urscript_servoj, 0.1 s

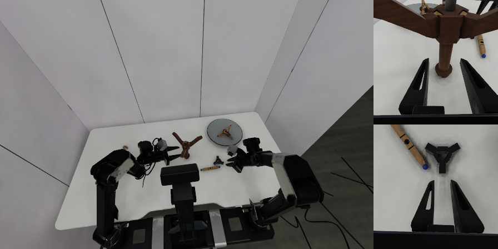R joints 0 89 -35 10 32 -48, 254 -252 43, 37 53 -76, 82 -57 0, 25. L joints -31 120 -39 -67 -45 10, 330 12 81, 24 -95 -19, -97 -25 3, 46. Camera -122 -13 809, 66 -4 -75, -10 -99 -3
servoj([0.0086, 1.5482, -0.6040, 0.1773, 0.5543, -0.8375]) # right
rq_move(188) # right
servoj([-0.5337, 2.0952, -0.6721, -1.1699, -0.7795, 0.1785]) # left
rq_move(135) # left

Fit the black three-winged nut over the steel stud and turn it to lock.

servoj([0.0086, 1.5482, -0.6047, 0.1783, 0.5543, -0.8388]) # right
rq_move(190) # right
servoj([-0.5489, 2.1255, -0.6939, -1.1725, -0.7768, 0.2030]) # left
rq_move(133) # left
